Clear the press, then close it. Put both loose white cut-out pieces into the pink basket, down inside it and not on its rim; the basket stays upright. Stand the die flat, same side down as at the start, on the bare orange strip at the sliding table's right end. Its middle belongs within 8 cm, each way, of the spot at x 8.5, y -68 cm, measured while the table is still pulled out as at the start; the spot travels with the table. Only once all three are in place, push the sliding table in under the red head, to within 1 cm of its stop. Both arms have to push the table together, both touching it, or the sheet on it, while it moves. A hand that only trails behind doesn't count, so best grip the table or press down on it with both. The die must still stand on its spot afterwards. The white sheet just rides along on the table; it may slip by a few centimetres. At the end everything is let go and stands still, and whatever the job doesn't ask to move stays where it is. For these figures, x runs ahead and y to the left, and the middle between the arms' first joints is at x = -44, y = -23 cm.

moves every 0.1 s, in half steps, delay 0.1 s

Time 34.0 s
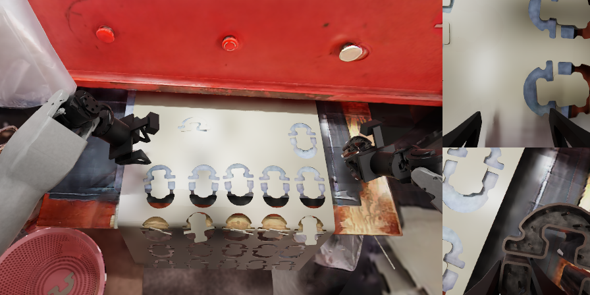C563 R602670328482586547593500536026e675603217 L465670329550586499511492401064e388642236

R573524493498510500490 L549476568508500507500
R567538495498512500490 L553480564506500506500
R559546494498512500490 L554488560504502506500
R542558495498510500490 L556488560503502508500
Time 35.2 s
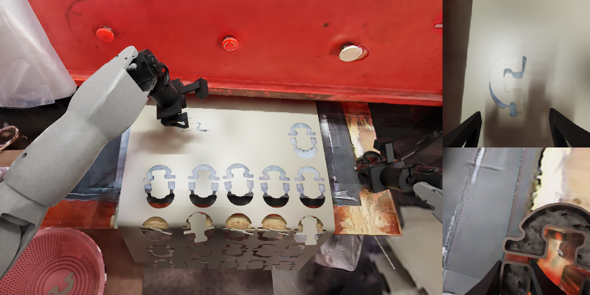C563 R619689327487587547597501526026e676604212 L487669355539592503511499401064e409635262

R504514500 L503514510e502490506
R502516496 L501510510
R502516496 L503504510
R502514496 L503504510502500500500
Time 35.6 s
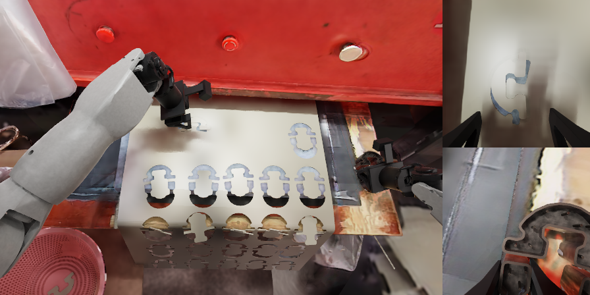C563 R619690327487587548597501526026e676604213 L488672357537593504511499401064e411635263

R502514498 L507506509
R502516496 L508506507
R502514494 L504502504
R503514492
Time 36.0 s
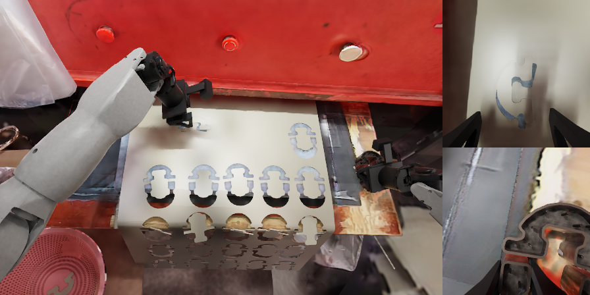C563 R619690328487587548597500525026e676604213 L489673358538592504511500401064e412635264

R503514492
R503514492
R501514492
R502512494
R500508496
R502506498
R500504498
R500504496
R500504498
R500504498
R500502498
R500502498
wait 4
R500502498500500500525 L514512501
R500502498500500500525 L528524504
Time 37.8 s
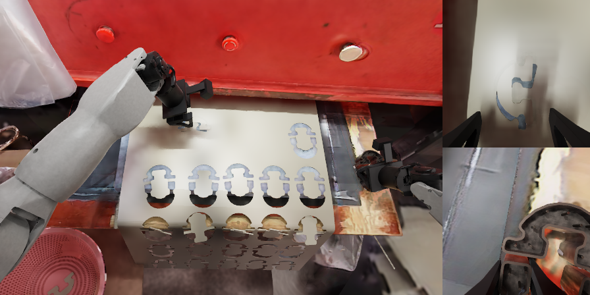C563 R619690328487586549597500525026e676604213 L489673359538592504511500401064e413635264

R500502498500500500523 L532534504
R500496502500500498505 L530534502
R502496502 L518534499
R500496500 L512528501
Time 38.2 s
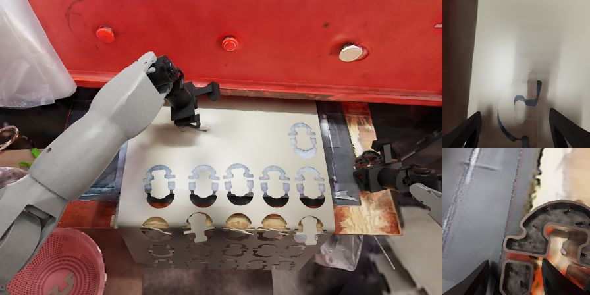C563 R619691328487586549597501525049e676604213 L494677360538592505511501401064e416637266

R500496500 L510522503
L506512502
L506512498
L502516498
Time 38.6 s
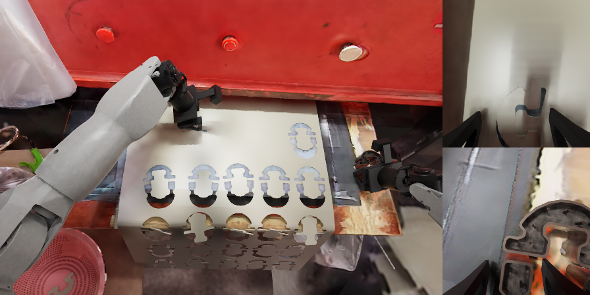C563 R619691328487587548597500525049e676605213 L495680360538592505511501401064e418639266

L500520500
L500522498
L500516500
L502508498
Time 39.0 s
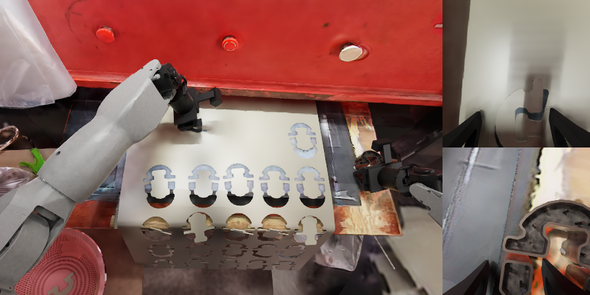C563 R619691328487587548597500525049e676605213 L495683360538592505511501401064e418639265

L502506500
L502506500
L502504500
L502506500
L502506500
L502504500
L500504498
L500504498
L500504498
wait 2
L500504498
L500504500500500502474
L500502500500500502474
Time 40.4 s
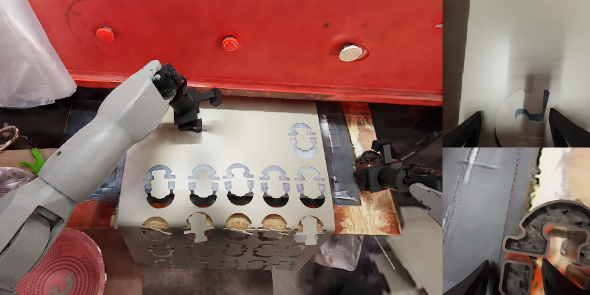C563 R619691328487587548597500525049e676604213 L495683361538592505511501401059e418640265

L500502496498502502485
L500502496498500500495
L500502496498500500495
L500502496498500500495
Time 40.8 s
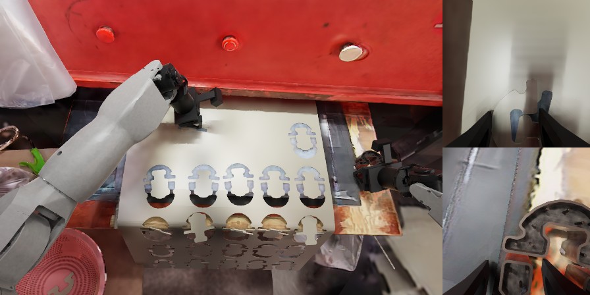C563 R619691328487587548597500525049e676604213 L495683361537593506511502401044e418639265

L500484498500500500505
L500468496
L498444498
L500420504
L495432514
L495446520506500498500
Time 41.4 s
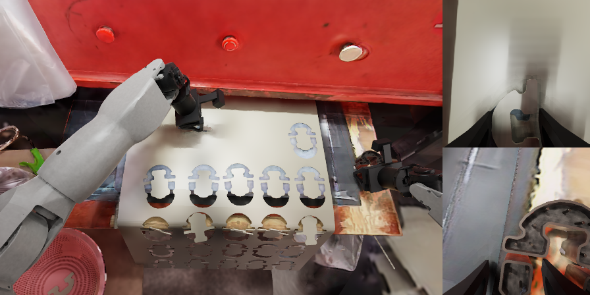C563 R619691328487587548597500525049e676604213 L496679358536593502510499401044e418638266

L495470514
L497480510
L497486508
L497482508
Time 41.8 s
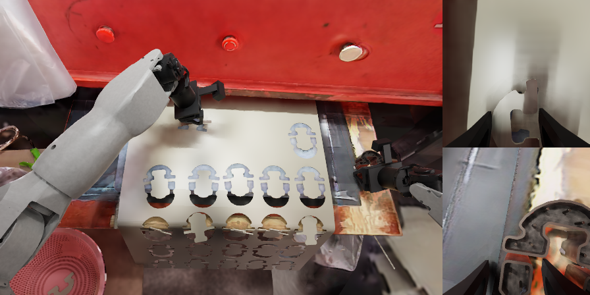C563 R619691328487587548597500525049e676604213 L496675359536593504510500401044e417635267

L498486506
L498490506
L496494504
hold
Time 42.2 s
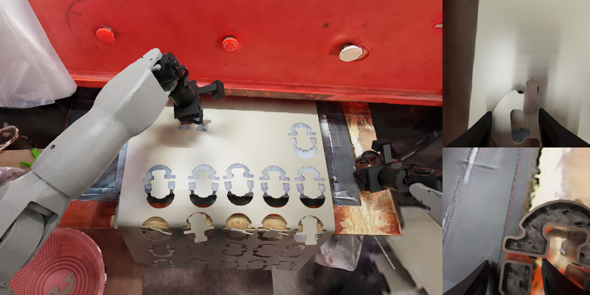C563 R619691328487587548597500525049e676604213 L496674360537593504510500401044e417635267

hold
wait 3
R500480500 L485500483502492496500
R500462500 L468500466503486492500
R502438498506504502500 L451502452503482490500
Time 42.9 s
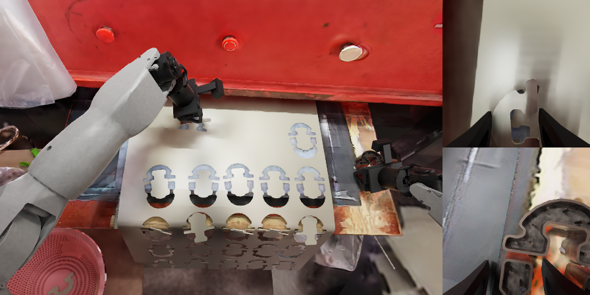C563 R619691327488587547597500525049e676604213 L495671359539592507513502401044e415636265

R502420502514506503500 L442518446503480492500
R502440500512504503500 L459522459500488496500
R502464474516506505500 L465518455500488494500
R500476452523510508500 L463508453503484490500
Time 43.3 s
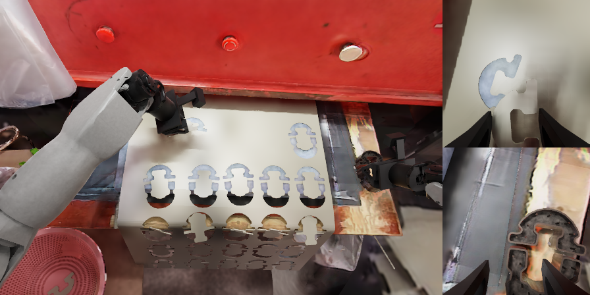C563 R619678327488583554597500522049e677601206 L485673351542590514525503403044e403642253

R500494426521510508500 L456496443505482488500
R510516419518510505500 L440518437501480492500
R506518424518510505500e505460438 L442524440501480490500
R502516426518510505500e502454448 L449522436501480490500
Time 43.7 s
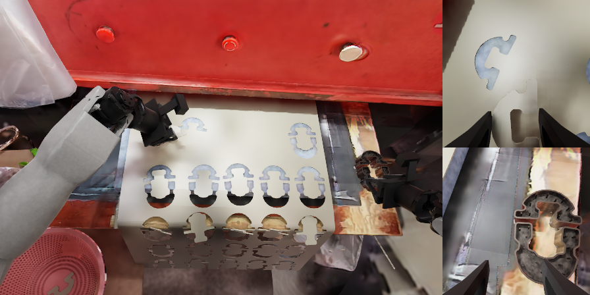C563 R619678315488574567599502516049e679597194 L477670343547585524537505407044e395647240

R496516419522510506500e500450452 L451516436503480490500
R495524401525512508500e498444444 L449516434503480490500
R501530384525514508500e496440442 L445516432503480488500e458516395
R501528380527514508500e496438448 L443516428503478488500e456512388
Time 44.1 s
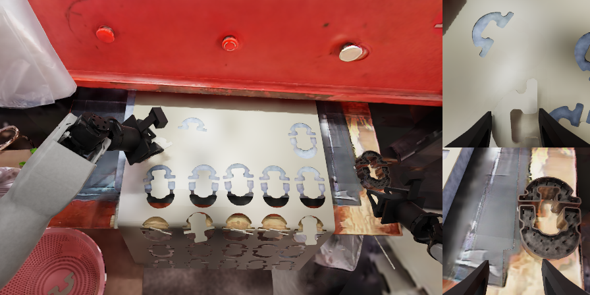C563 R618679308489566575599503512049e679593188 L468670334550580533549505413044e388652225

R499520408520510505500e496450468 L439516425503478488500e457506382
R499514436512506505500e497462484 L437514425503476488500e459504377
R499510460e498474494 L436514419503474486500e462498371
R501504484 L432514415503472486500e460492361
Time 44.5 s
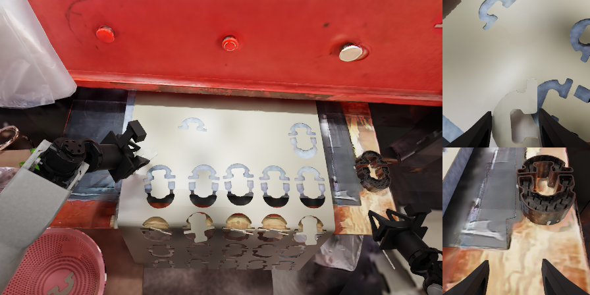C563 R619682295491558581600506507049e678586183 L460670325551576541559504419044e382653210

L428514410503474486500e454474358
R500494506 L421514404501476488500e449456354
R500494504 L415512397498482494500e438426359
R500496504 L412512393498486498500e428398362
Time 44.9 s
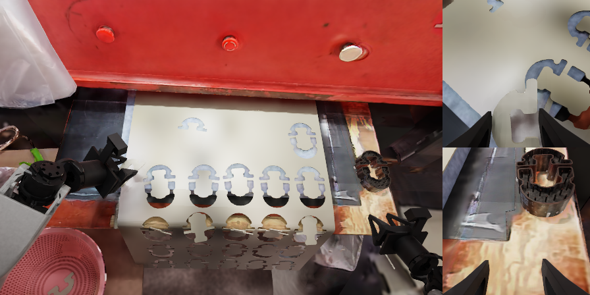C563 R619683293491558581600506507049e678585183 L453671317551572546566501425044e378652196

R500496502 L408510389496490502500e422372368
L406510385494492504500e421352370
L405508381494496506500e427346370
L403506376492498505500e440356365
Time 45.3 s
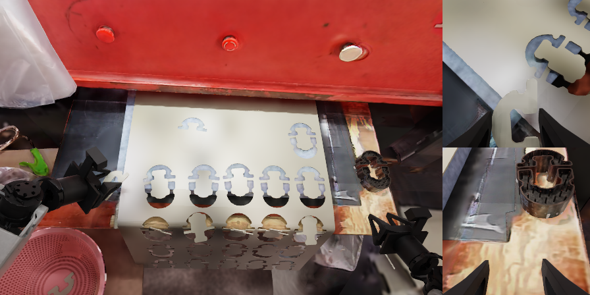C563 R619683293491558581600506507049e678585183 L444671309550572548569501428044e372644185

L399506370491498507500e457376356
Re499492508 L416506383492500505500e461384375
Re499492508 L411504373491502507500e474402364
R500508494 L404504364489502507500e489422351
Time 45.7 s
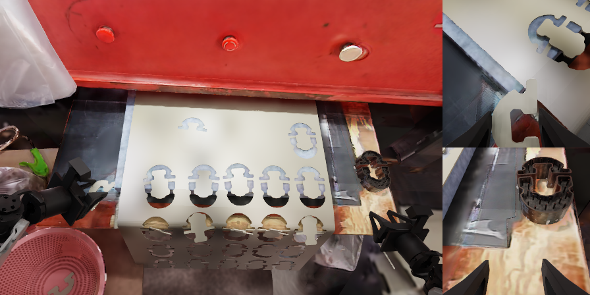C563 R619680295491556582600505508049e678584183 L436671303548573549571501429044e369638176

R501514488 L415504375491504507500e494434365
L408504367489504509500e507452354
R500496506 L417506379491504509500e510462368
L407506373489502509500e523476359
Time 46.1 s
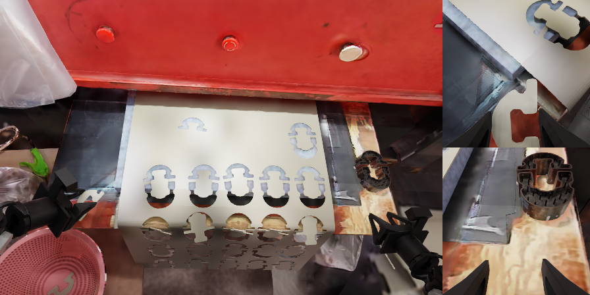C563 R619682294491557582600505508049e678584184 L431671297548573548571501429044e369635168

L400508366489502509500e535492350
L411510381489502507500e538502366
L405510377489500509500e548510363
L401512374489500509500e556518364
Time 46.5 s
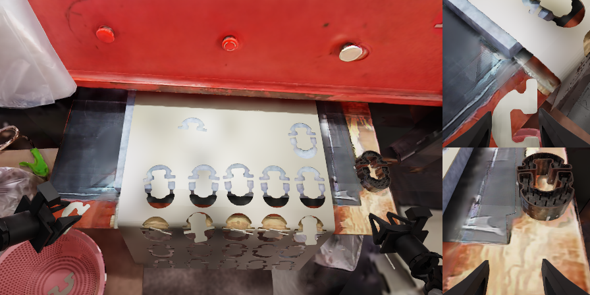C563 R619682294491557581600505508049e678584184 L424670288547575547570501428044e371635157

L401514376489498509500e562524370
L405518381487498507500e565526381
L416526393490496505500e564526398
L434530415492496503500e556526422
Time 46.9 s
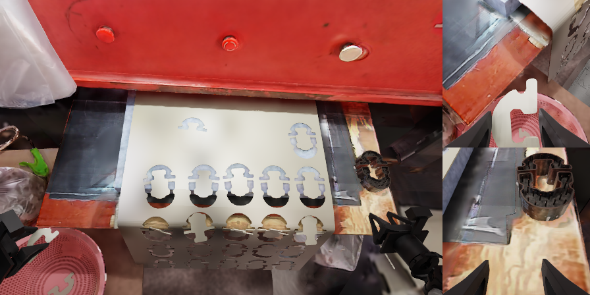C563 R619682294491557581600505508049e678584184 L409670271543579543569502427044e378638141

L451534434494496502500
L458534445494498502500
L456542451494498504500e541528465
L462554451492498503500e548542472
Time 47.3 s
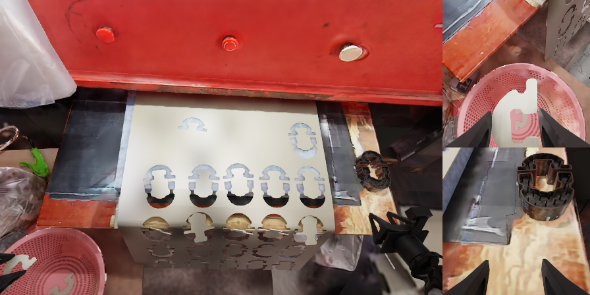C563 R619682294491557581600505508049e678584184 L400676259541582540569501427044e387641130

L471558464496498502500
L474560470498498504500
L480566476496500506500e539542491
L486574477494498504500e548556498
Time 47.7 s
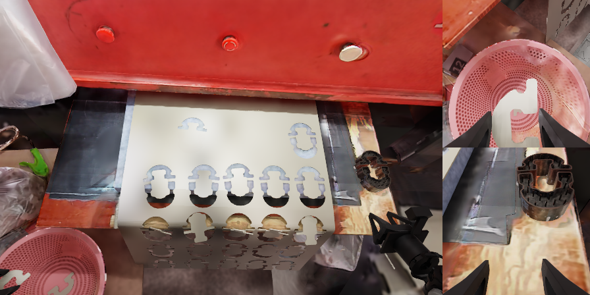C563 R619682294491557582600505508049e678584184 L393687252538585537569501427044e393647126

L495576488
L494568496500498502500
L494568500498500506500e533544511
L498572500e541552515
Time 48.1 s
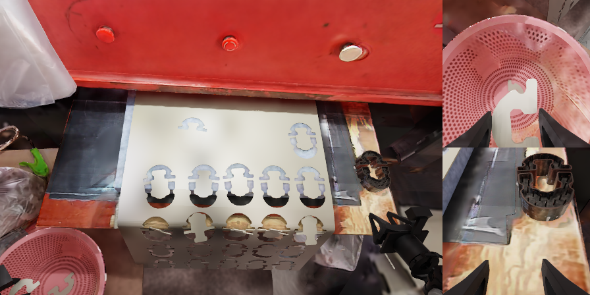C563 R619682294491557582600505508049e678584184 L392702248536587534569500427044e400654125

L506570506498496500500
L508572501
L500572498496500504500e525532512
L498572500498500504500e529536514
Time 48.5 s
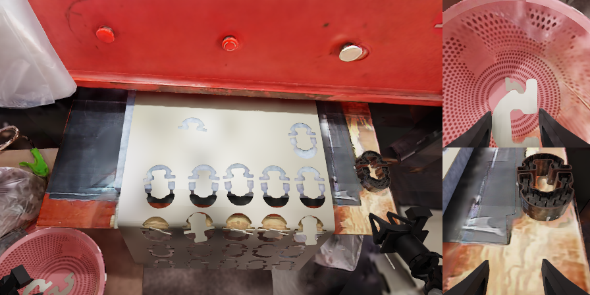C563 R619682294491557582600505508049e678584184 L393716248534588532569499428044e405661127

L502570506500498504500
L508572503498498502500
L502572500496498504500
L500572502
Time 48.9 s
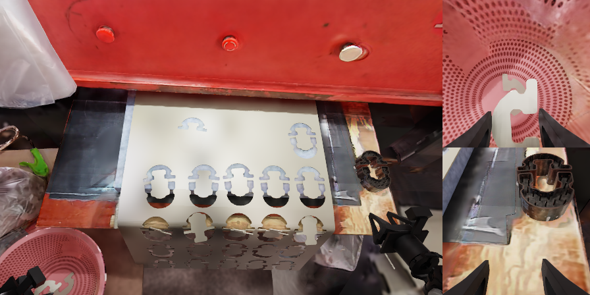C563 R619682294491557582600505508049e678584184 L394730248532590530569499428044e409666129

L500544504
L500540502498500502500
L498542502e517520513
L502544504e519522513
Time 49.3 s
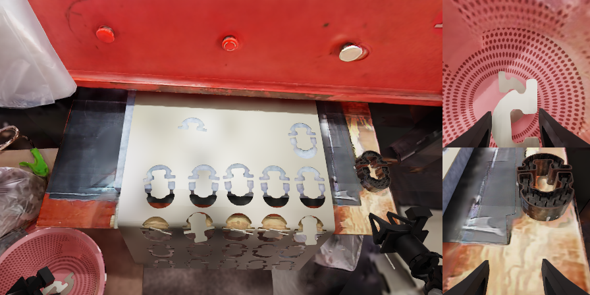C563 R619682294491557582600505508049e678584184 L394740248531591529569499428044e411668131

L502528502
L502522500
L502522502
L498524504
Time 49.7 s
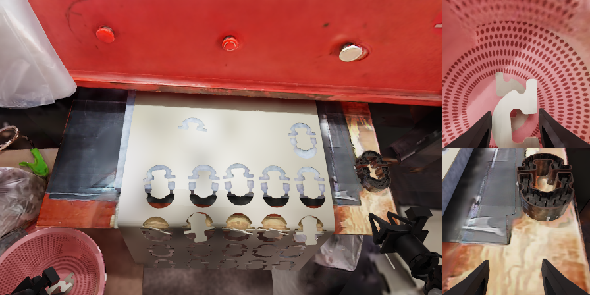C563 R619682294491557582600505508049e678584184 L394746248531591529569499428044e413671133

L502522502
L502518500
L500518500
L500518500
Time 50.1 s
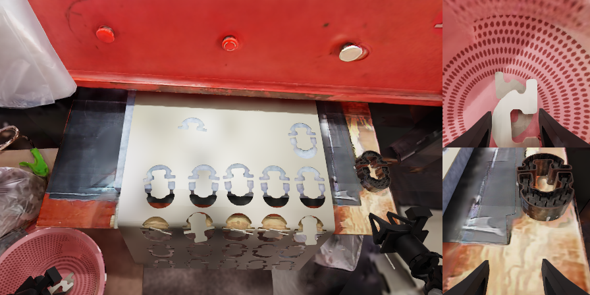C563 R619682294491557582600505508049e678584184 L394749248531591529569499428044e413672134

L500518502
L502510502
L502504502
hold
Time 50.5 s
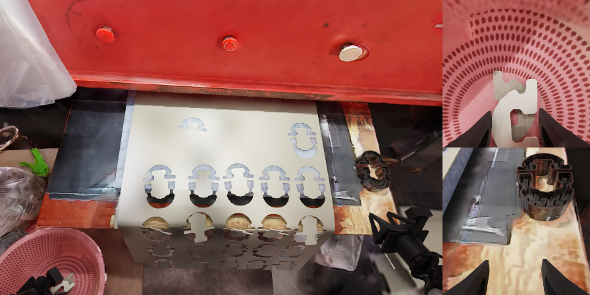C563 R619682294491557582600505508049e678584184 L394751248531591529569499428044e414672135

hold
hold
L500502502500498500522
L500502502500500500522
L502500502500500500515
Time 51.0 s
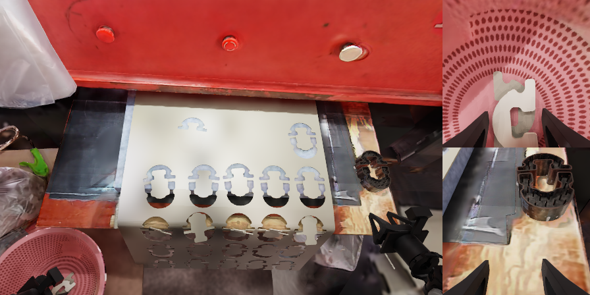C563 R619682294491557582600505508049e678584184 L394752249531591529569500428057e414673135

hold
hold
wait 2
L500480500
L500460500
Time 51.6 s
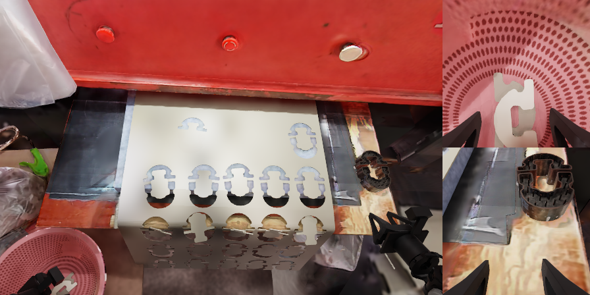C563 R619682294491557582600505508049e678584184 L394752249531591529569500428064e414673135

L500436500
L500426496
L500442494
L502442494502498498500
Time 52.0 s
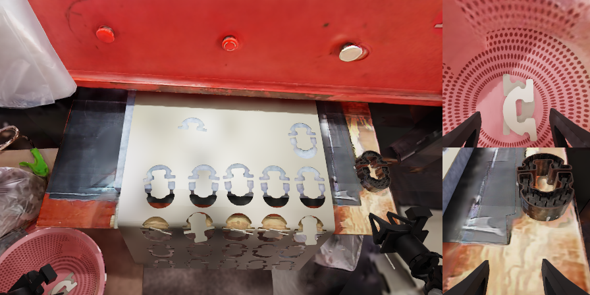C563 R619682294491557582600505508049e678584184 L393740250530591530570501428064e413670133

L504434496506492496500
L504424494508490497500
L508454495504494496500
L509456493504494494500
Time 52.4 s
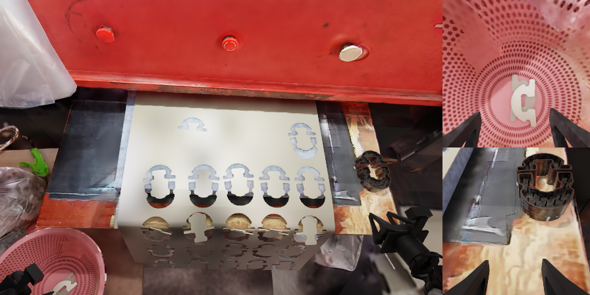C563 R619682294491557582600505508049e678584184 L392726251528589536573504432064e413669129

L506442494506492494500e531510486
L502426494508488495500e537512485
L510454499506494496500
L510456497504494494500
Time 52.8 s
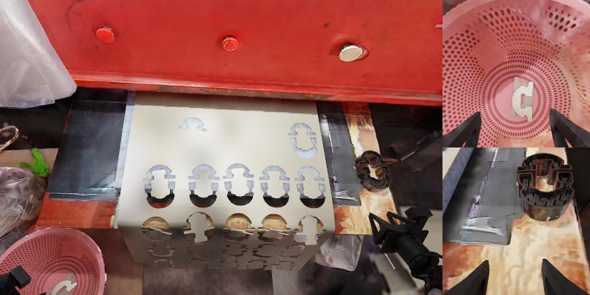C563 R619682294491557582600505508049e678584184 L392715250528586542577505437064e417669127

L508438499506492494500
L500422498510488497500e532514496
L508452497506494496500e532518500
L512458503506492494500
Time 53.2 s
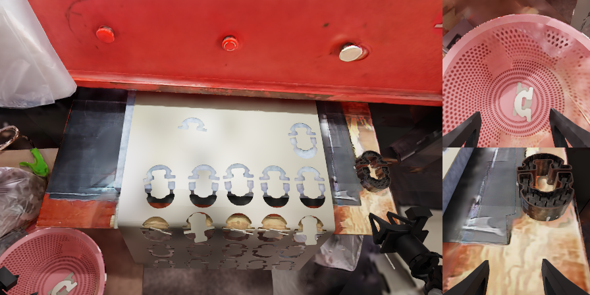C563 R619682294491557582600505508049e678584184 L393704250528584547581506441064e421670126

L511442513509490493500
L509420517512488495500
L509446513508492497500
L518460525508492495500
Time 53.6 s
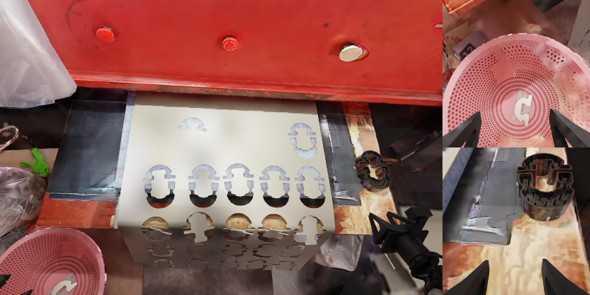C563 R619682294491557582600505508049e678584184 L394693251526580554585507448064e425673127

L523458538511488493500e528534534
L518462533510490495500e526532532
L523466544512492497500
L526476550510488495500
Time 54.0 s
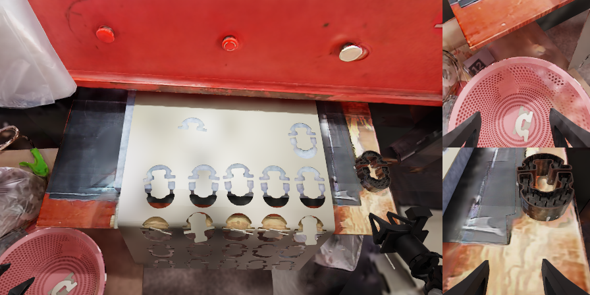C563 R619682294491557582600505508049e678584184 L397685258525576561589507454064e428679132

L531484563510488495500
L535484569512490495500
L535488569512490497500
L531492567510488497500
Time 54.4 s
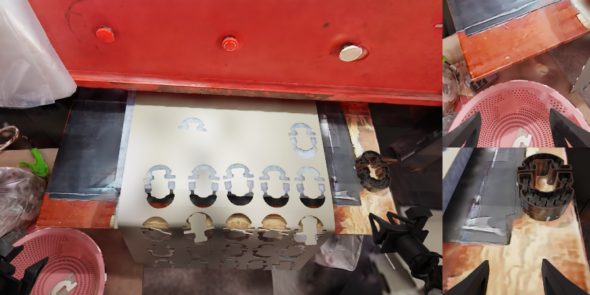C563 R619682294491557582600505508049e678584184 L403684269522571567592507462064e432684140

L533494565510490495500
L533494567510490495500e553538566
L531494567510488495500e561536571
L535494569513488493500
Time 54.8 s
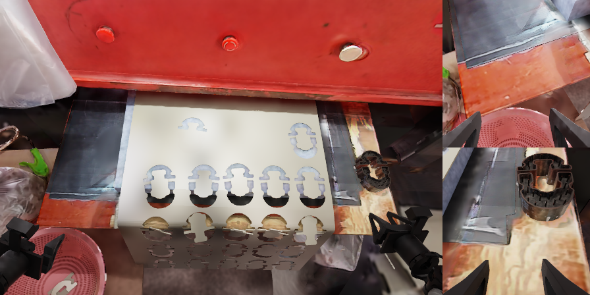C563 R619682294491557582600505508049e678584184 L409683281518567572595508469064e440690151

R500516500 L533504565513488493500
R500530500 L528516558510488495500
R498528498 L519514538506492494500
R498532496 L513524519504496496500e558510526
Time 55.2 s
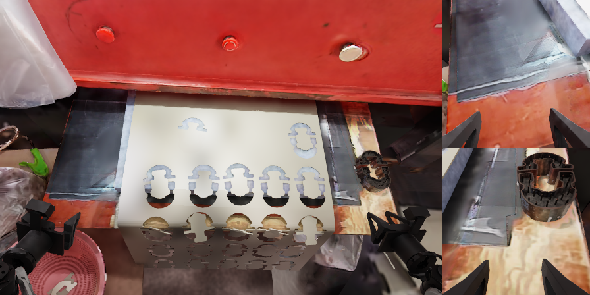C563 R618684295491557582600506508049e679585185 L416685293515560578597506477064e452695161

R500530498 L501530510504494498500e557508516
R502532498 L505536510504494496500
R498530496 L513532509502498494500
R498518498 L506518504
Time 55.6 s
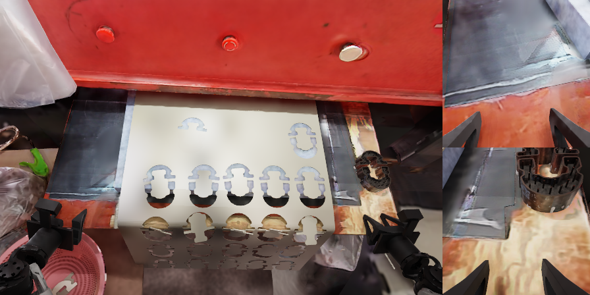C563 R618689294491557582600506507049e679588188 L416690296512558580598506481064e461697164

R502516498 L502512500
R502514496 L500512498
R502516494 L498518496
R500512494 L500514498
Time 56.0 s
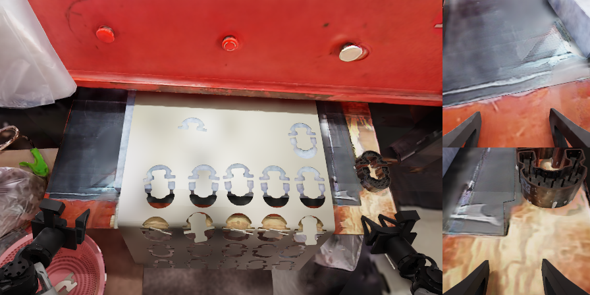C563 R618692294491557582600506507049e679590189 L417692296512558581598506481064e463697164

R500512496 L500512498
R500516496 L500516496
R500518496 L498520496
R500516496 L498520494
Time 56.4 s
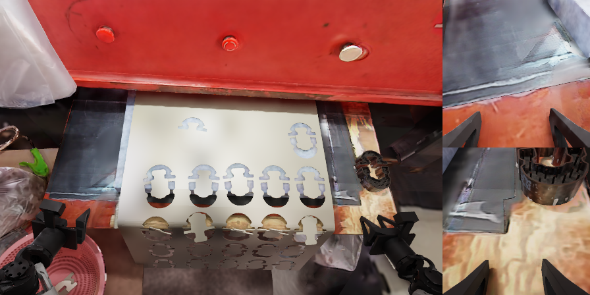C563 R618692294491555583600506507049e679590189 L417693297513556582598507480064e464697165

R500516494 L499520492
R501516492 L499520492
R503516492 L499520492
R501516492 L499518492
R503516492 L499520492
R503516492 L499518492
R501514492 L498516494
R501516492 L498516494
R503516492 L498516494
R501516492 L498516494
R501516492 L498516494
R501516492 L498516494
R501516492 L498516494
R501516492 L498516494
R501516492 L496516494
R501516492 L498516494
R501516510 L499516512
R502518528 L498518530
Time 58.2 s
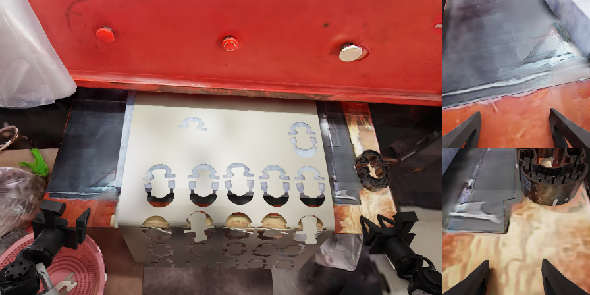C563 R618692295491555583600506507049e679591190 L417693297513555582598507480064e464697165

R502518552 L498518554
R501520564 L499516566
R501518568 L499516570
R501518566 L497516568
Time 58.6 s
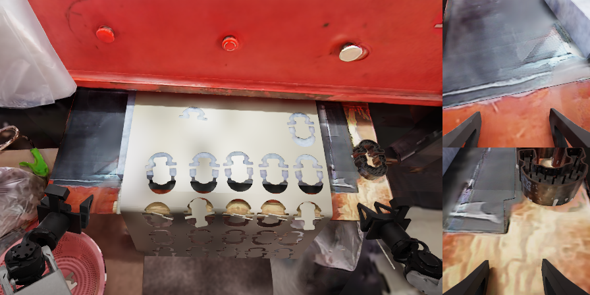C563 R618692306491555583600506508049e679596195 L417693308512555583598507481064e462698174

R501518566 L497516568
R503518566 L497516568
R503518566 L497516568
R501518566 L497516568
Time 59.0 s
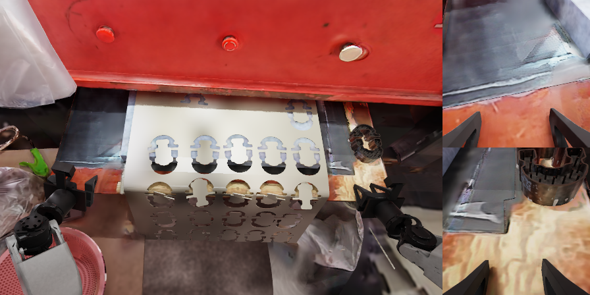C563 R618692319490555583600506508049e678602202 L417693322513555583598507481064e459698186

R503518566 L497516568
R503518566 L497516568
R503518566 L497516568
R503518566 L497516568
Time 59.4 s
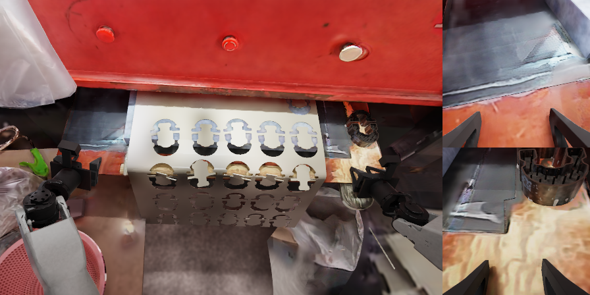C563 R618692333490555583600506508049e676608210 L417693336513555583598507481064e458697199

R501518566 L497514568
R501518566 L497514568
R503518564e479546537 L497514566
R502518558e480544533 L498514560
